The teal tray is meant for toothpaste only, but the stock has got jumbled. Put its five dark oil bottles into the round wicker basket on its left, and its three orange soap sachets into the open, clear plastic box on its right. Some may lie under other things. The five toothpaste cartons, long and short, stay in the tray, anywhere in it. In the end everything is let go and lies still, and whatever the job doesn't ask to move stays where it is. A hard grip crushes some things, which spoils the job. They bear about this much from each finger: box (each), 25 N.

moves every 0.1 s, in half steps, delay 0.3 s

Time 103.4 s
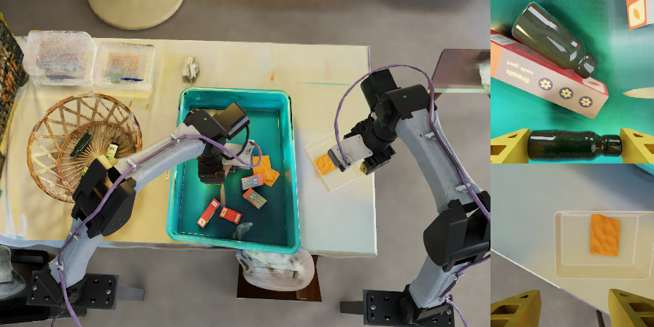C572 R561743331480597488451501587043 L478770334501600499502499400057

L397420487498514502500
L397436483497514504500
L397440483498516502500
L399436485500516500500
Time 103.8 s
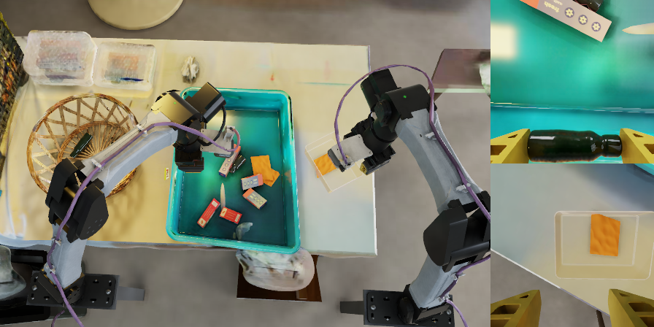C572 R561743331480597488451501587043 L466755337503600501499501400057

L401436487500518498500
L401438485500518498500
L401446483498518500500
L400450479498520500500
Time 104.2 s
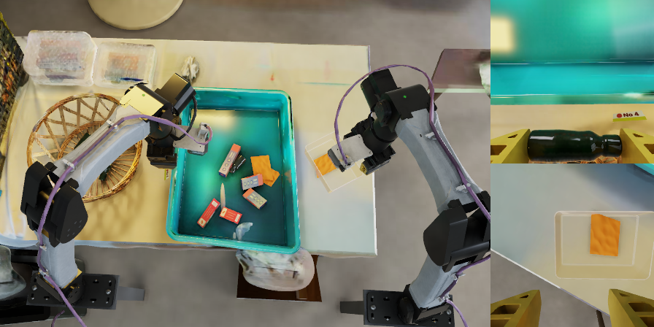C572 R561743331480597488451501587043 L452751338502600500495500400057

L400454479498520500500
L401456477498520500500
L401460477500520500500
L403464475498520500500
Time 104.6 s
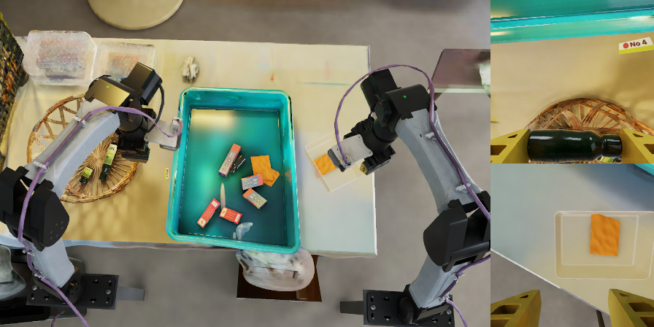C572 R561743331480597488451501587043 L437747340502600500489500401057

L403468475498520500500
L404470478498520500500
L407476474498520500500
L410480473498520500500
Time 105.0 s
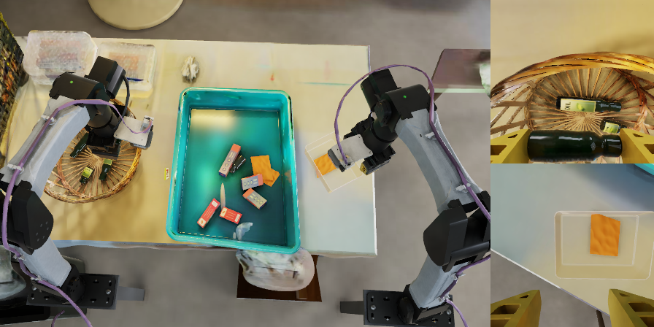C572 R561743331480597488451501587043 L421745341502600500483500401057

L413492473500520500500
L419504476500520498500
L432522481504518499500
L446536494508516500500
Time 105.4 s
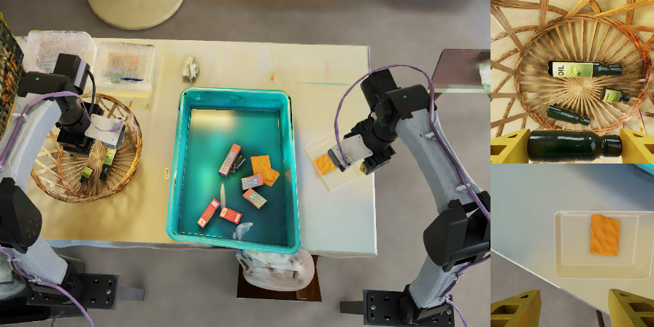C572 R561743331480597488451501587043 L406745342502600498478498402057

L465550500511514498500
L478554506513512498500
L488536508512508500500
L494536509510506500500
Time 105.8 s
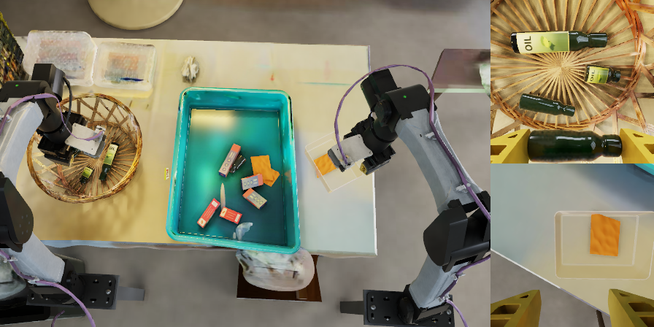C572 R561743331480597488451501587043 L395753339503600493473494404057

L496536509510504500500
L495544503506502499500
L496536501
L495530503
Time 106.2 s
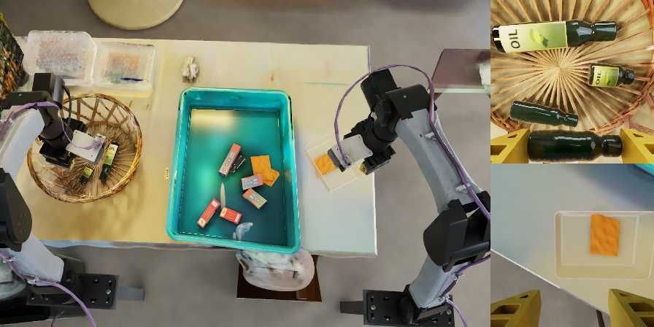C572 R561743331480597488451501587043 L393761339503600496469497405057

L496526501
L496524497
L497522495
L497520495
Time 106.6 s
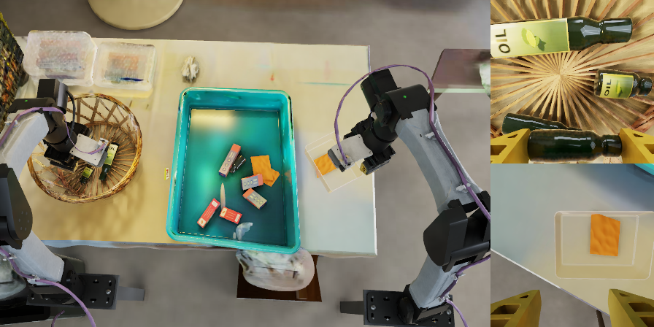C572 R561743331480597488451501587043 L393767340503600498468499405057

L497518495
L497520493
L497516493
L497510493500500500514
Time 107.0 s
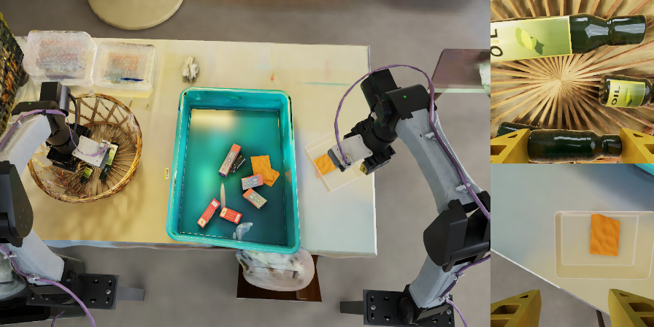C572 R561743331480597488451501587043 L393770340502600499468500405057

L497504493500500500514
L497502493498500500509
L498502491
L498502489
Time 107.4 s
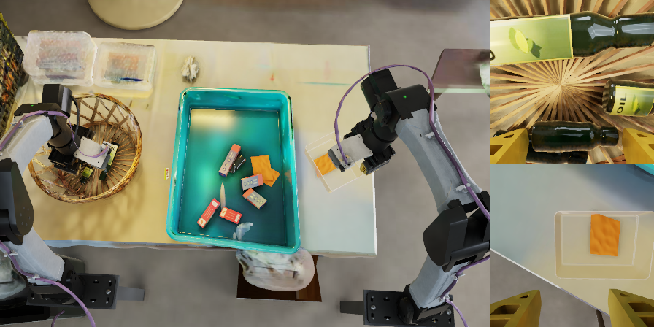C572 R561743331480597488451501587043 L393772340502600499468500405065

L498500491
L498500491
L499498494
L499498496
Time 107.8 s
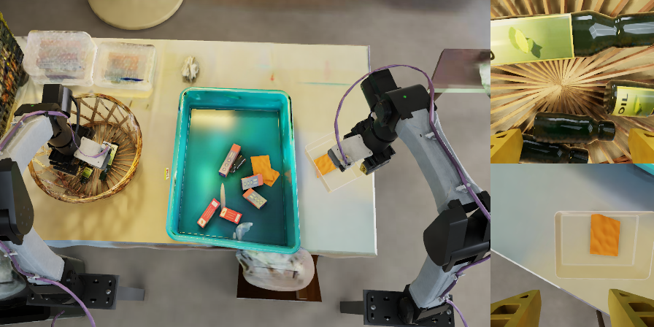C572 R561743331480597488451501587043 L393772340502600499468500405070

L501496496
L500496498
L500496498
L500496498
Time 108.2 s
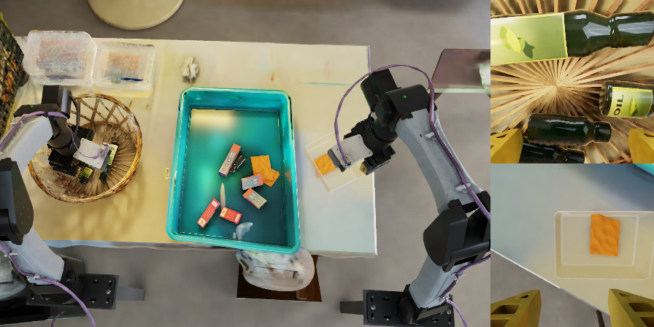C572 R561743331480597488451501587043 L393773339503600498468499405070

L500496498
L500496498
L500496498
L500496498
L500496498
L500496498
L500496498
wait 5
L500496502
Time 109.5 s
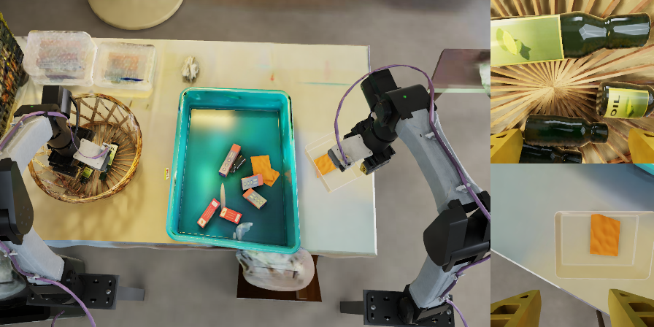C572 R561743331480597488451501587043 L393773339503600497468498405070

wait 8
L500470502
L500440502
L504398503
L509372506
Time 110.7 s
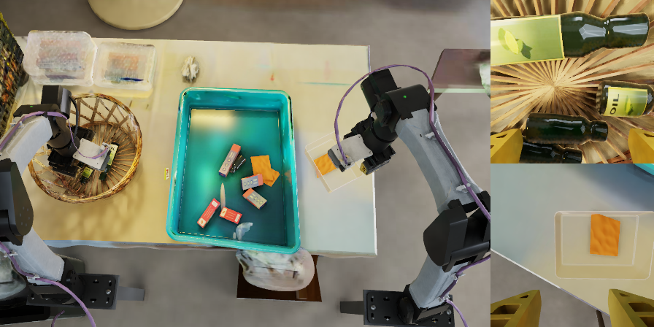C572 R561743331480597488451501587043 L393772339503600498468498405070

L529374495500502500500
L550388485
L570422477492502499500
L582446477492502499500
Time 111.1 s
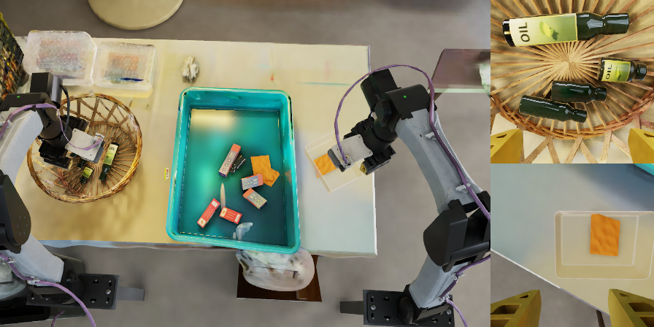C572 R561743331480597488451501587043 L393757341502600502468502405070

L583468479494500499500
L586476488
L589482494500496498500
L589488501
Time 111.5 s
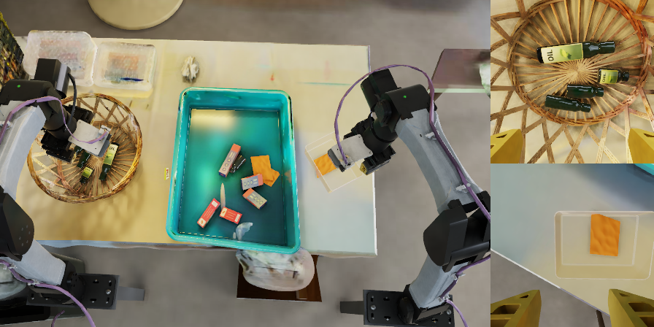C572 R561743331480597488451501587043 L403744340503600501464502407070

L589496501500496498500
L589500503
L591508505500496498500
L593518505
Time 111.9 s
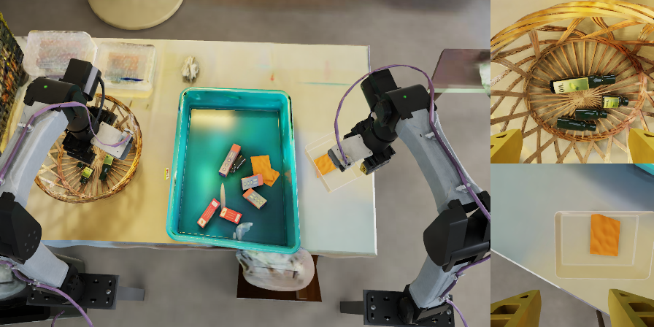C572 R561743331480597488451501587043 L416741338504600501461502408070

L593526505498496500496
L594526508
L596526508500496500500
L597526512502496500500
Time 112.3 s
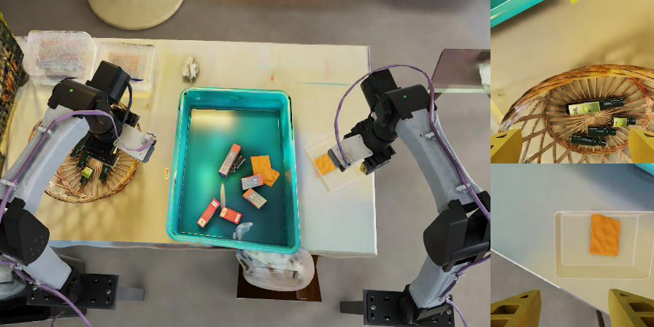C572 R561743331480597488451501587043 L430739336505600503459505409069

L598528510502498500500
L597530512
L595532512502496500500
L596534510502496500500
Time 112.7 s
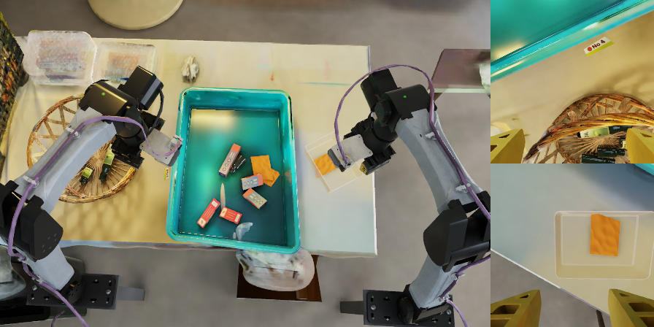C572 R561743331480597488451501587043 L443739335506600503456505410067

L596536508502496500495
L599536506504498501495
L599538506
L597538506
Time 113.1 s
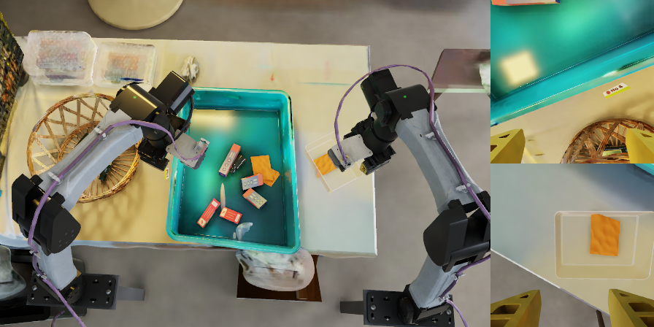C572 R561743331480597488451501587043 L457741335507600504454507411066

L595542506501496504500
L589548505501496506500
L585556504500496508500
L581564503500496508500
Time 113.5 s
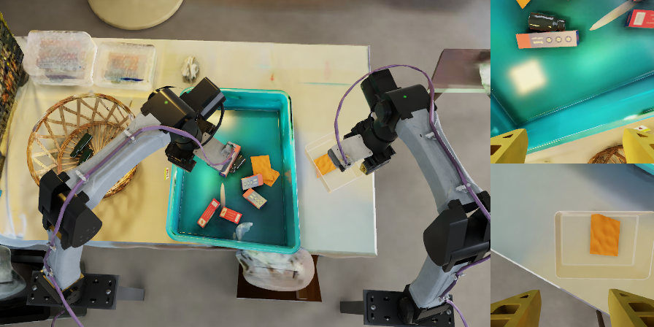C572 R561743331480597488451501587043 L472742334510599505453509412062

L555558502500496508500
L542564504500496508500
L535564507502496509500
L542566512503496507500
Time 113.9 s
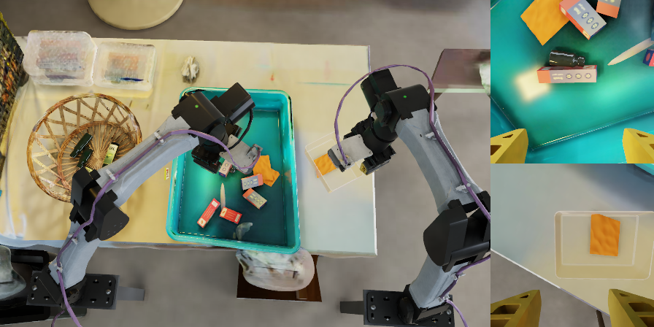C572 R561743331480597488451500587043 L485746334511599506451510413062

L537564509503496507500
L531562508503496507500
L522558510503496505500
L524558513506496503500
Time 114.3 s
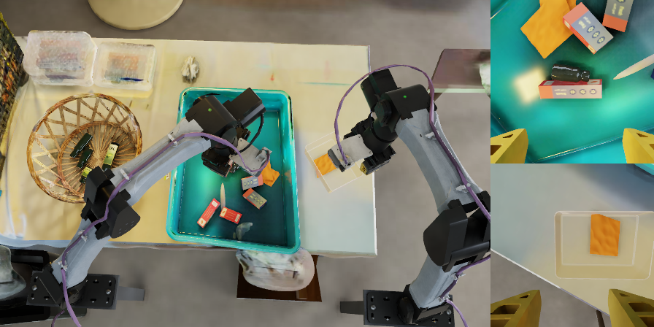C572 R561743331480597488451500587043 L490750334509599505451509413062

L524562515506496503500
L526566515506496503500
L526568515506496503500
L528572515504496503500
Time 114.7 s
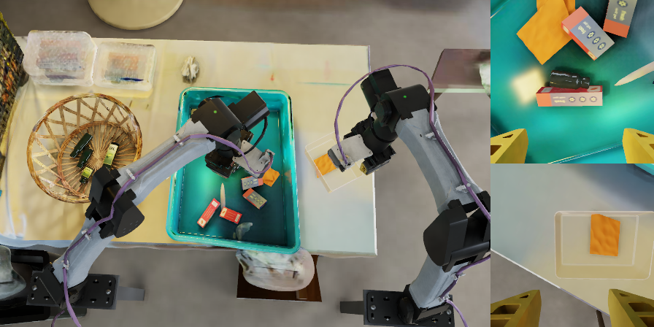C572 R561743331480597488451500587043 L490753334508600504451508413062

L526572513503498505500
L524566513503498505500
L524556513506498503500
L524548513506498501500
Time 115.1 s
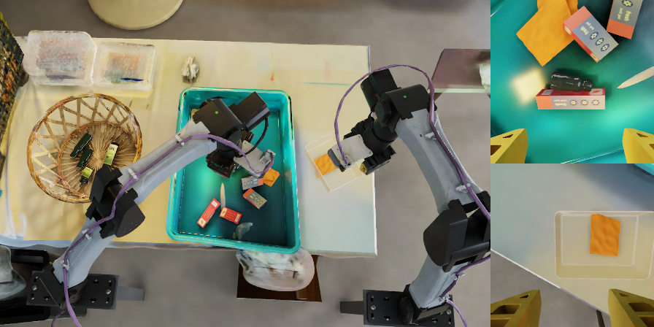C572 R561743331480597488451500587043 L491755334508600504452507413062

L524546513506498501500
L524546511506498501500
L520540510506498501500
L515526509
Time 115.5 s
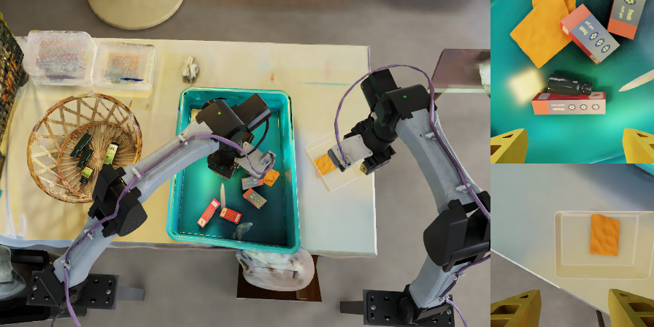C572 R561743331480597488451500587043 L491757334507600503452506413062

L507510507
L501502504
L496502501
L496502499
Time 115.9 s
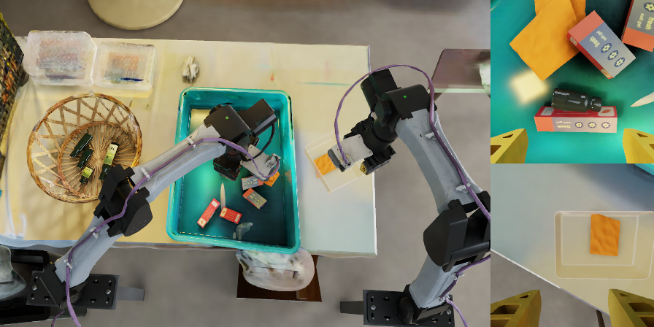C572 R561743331480597488451500587043 L494762335507600506452508413062

L494502497
L496500499
hold
L498494500
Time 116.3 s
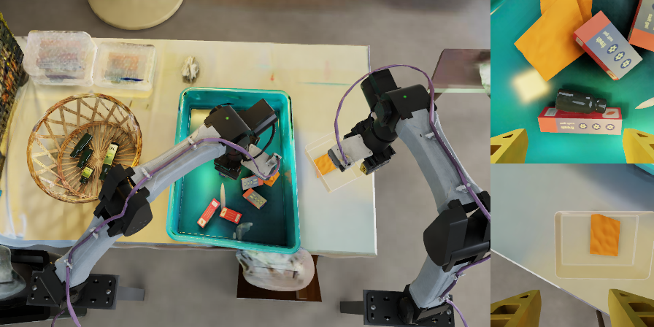C572 R561743331480597488451500587043 L494763336507600507452509413062

L500496500
L500496500
L500496502
L500496500
L500496500
L502496500
L502496500
L502496500
L502496500
L502496500
L502502500500500502500
L502508498
L502510500499500504500
L500516498499500508500
L499522494500500512500
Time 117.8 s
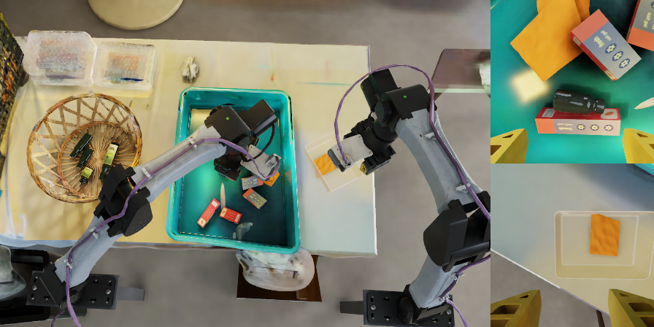C572 R561743331480597488451500587043 L494763336506600506452509413062

L494526489497500514500
L489530484495500517500
L489528484495500517500
L488526488497498518500
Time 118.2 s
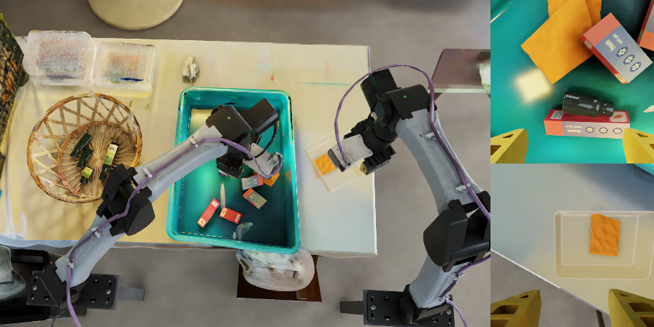C572 R561743331480597488451500587043 L496764337507599508452510413062

L485526485495498517500
L485526485495498515500
L487524485495498515500
L486526487495498513500
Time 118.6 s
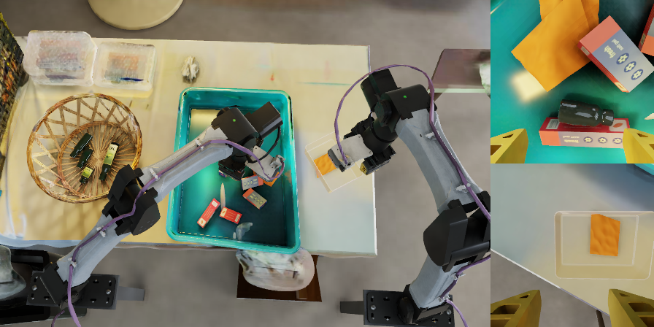C572 R561743331480597488451500587043 L496766336504600508452508413062

L486530487496500511500
L485528485496500511500
L486532487496500511500
L493526493499500506500
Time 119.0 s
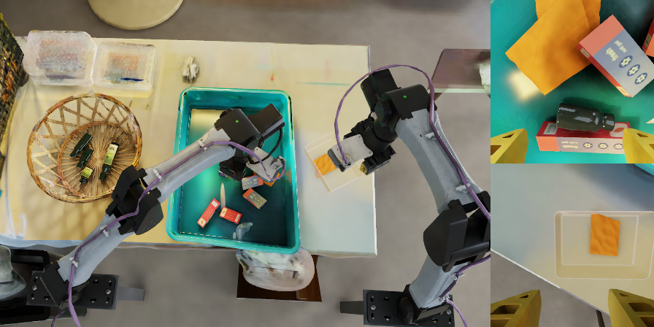C572 R561743331480597488451500587043 L496768336501600507452507413062

L495526493
L495530493
L500522498
L504514501
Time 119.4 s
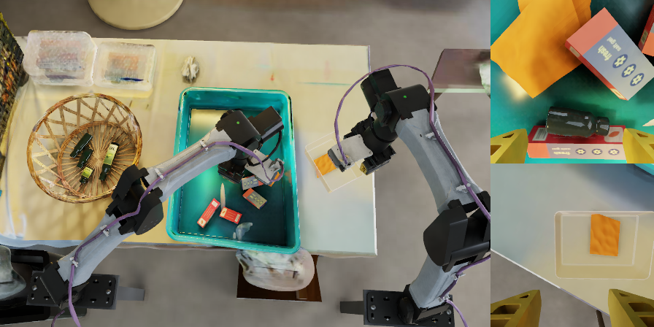C572 R561743331480597488451500587043 L494771335498600506452504412062

L502514502
L500520502
L498522502
L496520499
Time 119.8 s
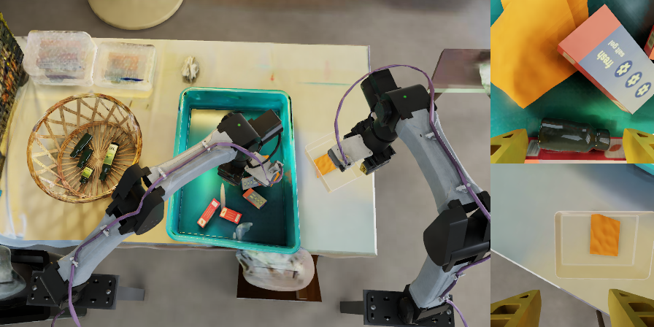C572 R561743331480597488451500587043 L494774335498600505452504412062

L494520499
L493520497499500506500
L493518497499500506500
L493518497499500506500
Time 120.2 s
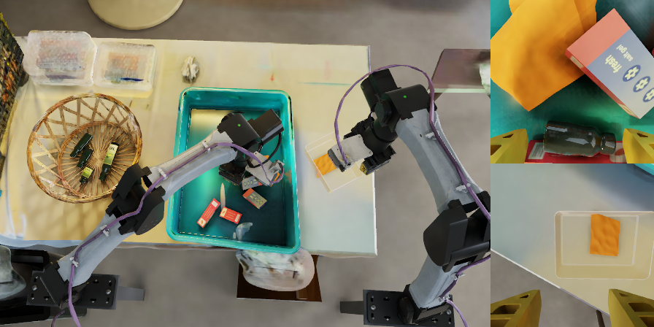C572 R561743331480597488451500587043 L495774336499600506452505412062

L493518497499500506500
L494518497497500506500
L494516497
L496512497
hold
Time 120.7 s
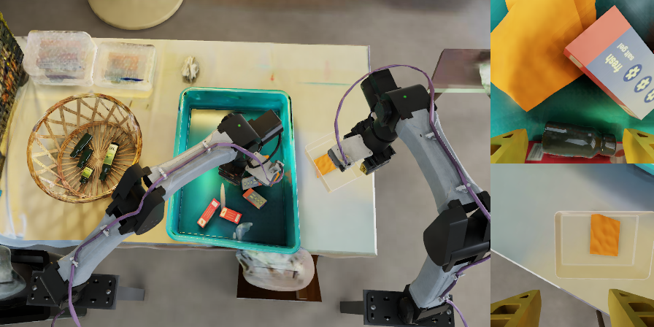C572 R561743331480597488451500587043 L495775336499600506452505412062

hold
hold
L500498500500500500495
L500498500500500500495
L500498500500500500494
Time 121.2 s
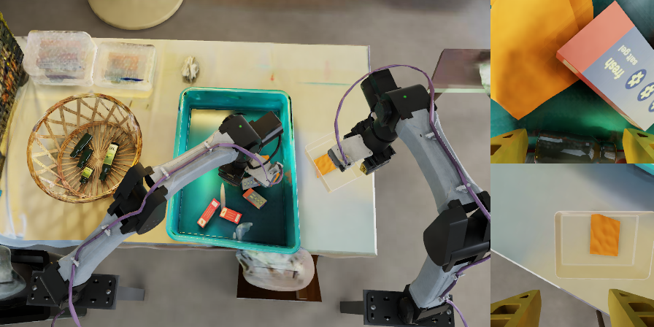C572 R561743331480597488451500587043 L494777336497600505452503412062

L500498500500500500494
L500498500500500500494
L500498500500500500494
L500498500500500500494
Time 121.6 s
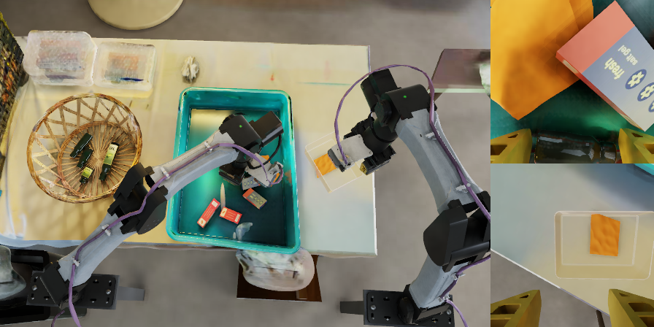C572 R561743331480597488451500587043 L494777336497600505452503412055

L500498500500500500495
L500498500500500500495
L498474500502500498507
L498448500503500496500
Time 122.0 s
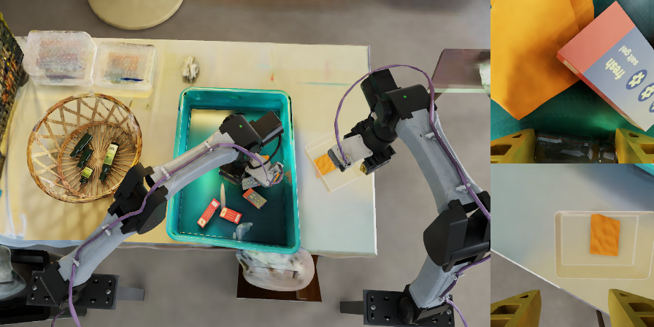C572 R561743331480597488451500587043 L494777336497600505452503412052

L498420500505500495500
L500392500506500491500
L498406498505500493500
L497426495505500495500
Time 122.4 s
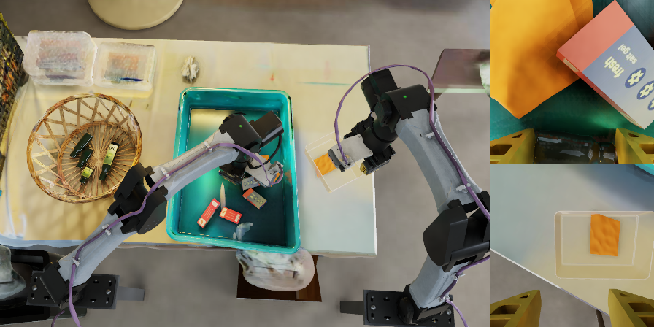C572 R561743331480597488451500587043 L494776336497600505452503412052

L493444495
L495448495
L498448498503500494500
L500450498505500493500
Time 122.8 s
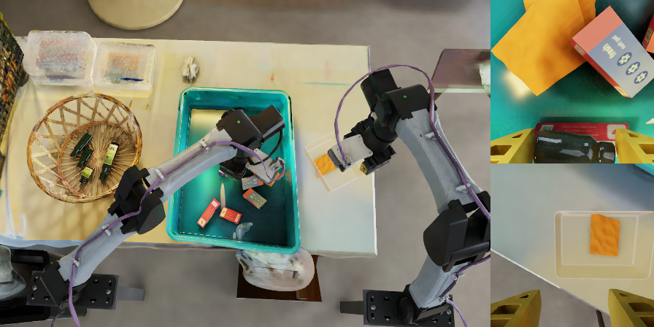C572 R561743331480597488451500587043 L495770336498600507452505412052

L502450498505500493500
L504460501505500493500
L500480498
L498504498
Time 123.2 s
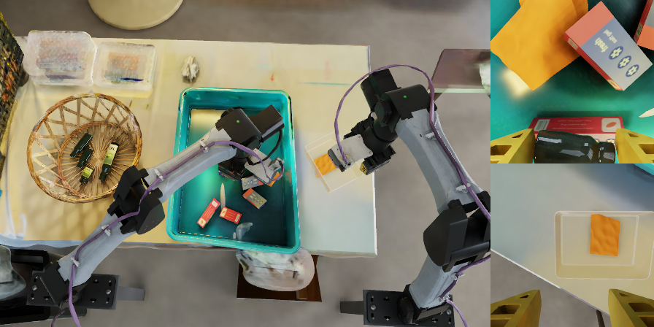C572 R561743331480597488451500587043 L494767336498600507452505412052

L497516495
L497516495
L498512498
L502506502
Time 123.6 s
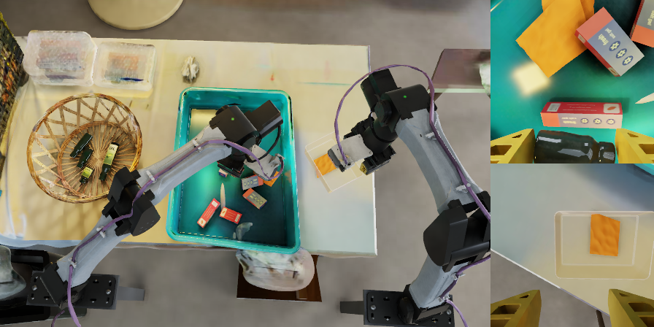C572 R561743331480597488451500587043 L495762336501600509452509413052

L503502505
L503502505
L505502505
L503502505
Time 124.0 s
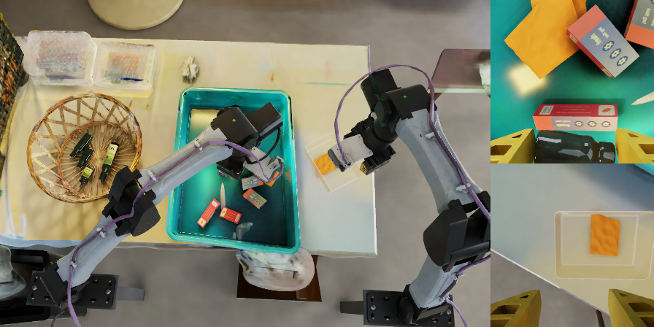C572 R561743331480597488451500587043 L494763335500600508452507413052

L503502505
L504502503
L504502503
L504502503
L504502503
L504502503
L504502503
L502502502
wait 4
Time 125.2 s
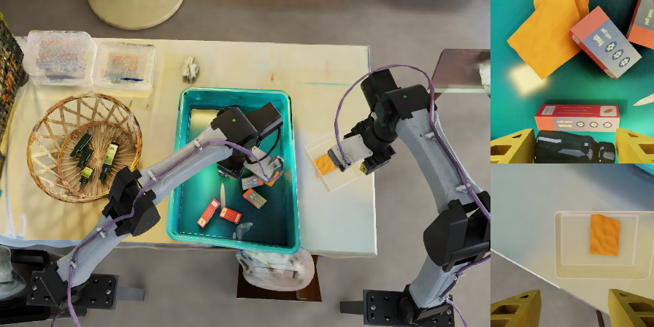C572 R561743331480597488451500587043 L494763335500600509452508413052

L487480502
L475460501
L449448502498498500500
L425436500
L405430506500496500500
L410432515503498494500
L413446516503500494500
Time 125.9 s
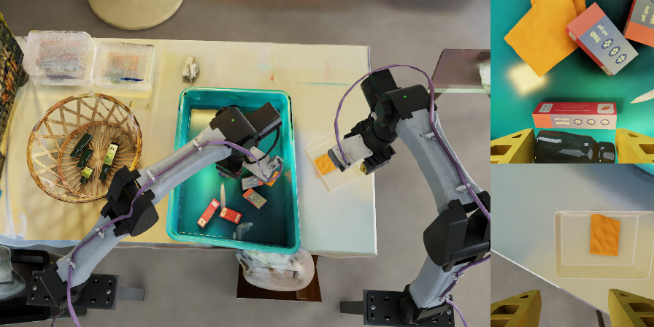C572 R561743331480597488451500587043 L491762335498600507453506412052

L415460510
L415466508502502498500
L415464508
L415460508503502496500
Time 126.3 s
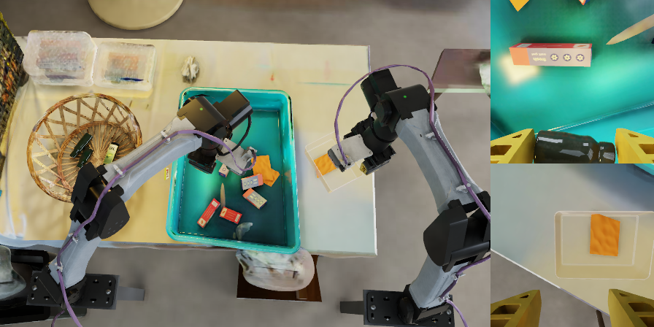C572 R561743331480597488451500587043 L474753336497600507457505410052

L413460508
L411462508503502496500
L409464505
L410466503500504498500
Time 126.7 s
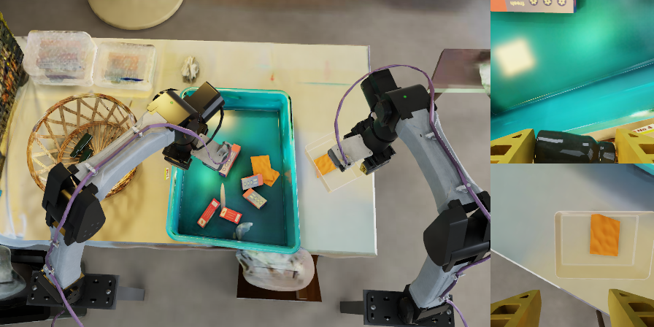C572 R561743331480597488451500587043 L462750337497600506459505409052

L410468501500504498500
L411472499498504498500
L409476497
L409478495498504498500
